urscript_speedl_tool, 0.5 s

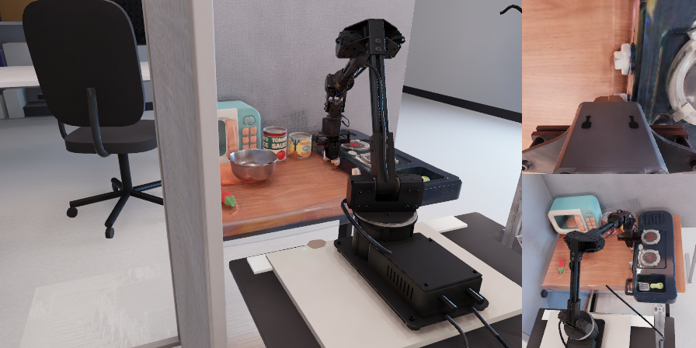R 181 325 923, -1 100 0, 94 1 35, 0. Camera 366, 0 38 92, 100 0 0

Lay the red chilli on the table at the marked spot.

speedl(in_tool([-0.020, -0.001, -0.024, 0.00, 0.00, 0.00]), a=5)
rq_move(255)
